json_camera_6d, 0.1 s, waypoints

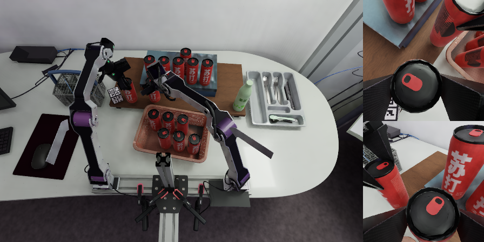R -144 -179 925, -45 -20 87, 79 -54 28, 55. L -262 -177 931, 28 30 91, 51 76 -41, 55. Camera 940, 0 -47 -88
{"right": {"position": [-0.144, -0.179, 0.925], "rotation": [-0.420, -0.815, -0.398, 0.790, -0.545, 0.282], "gripper": 0.055}, "left": {"position": [-0.262, -0.177, 0.931], "rotation": [0.812, -0.580, -0.060, 0.509, 0.755, -0.412], "gripper": 0.055}}

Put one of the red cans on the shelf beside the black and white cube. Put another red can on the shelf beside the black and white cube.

{"right": {"position": [-0.146, -0.186, 0.915], "rotation": [-0.399, -0.814, -0.423, 0.790, -0.539, 0.291], "gripper": 0.014}, "left": {"position": [-0.263, -0.191, 0.936], "rotation": [0.829, -0.552, -0.088, 0.472, 0.775, -0.420], "gripper": 0.014}}
